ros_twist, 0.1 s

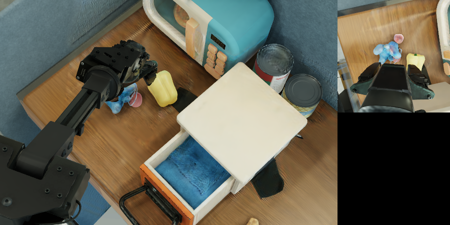R 295 172 84, 8 18 -98, 98 -20 5, 51. Camera 73 -166 847, 28 31 -91, 74 -67 0

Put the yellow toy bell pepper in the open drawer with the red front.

twist: {linear: {x: 0.078, y: -0.022, z: -0.029}, angular: {x: -0.28, y: 0.15, z: 0.06}}
gripper: {position: 0.051}
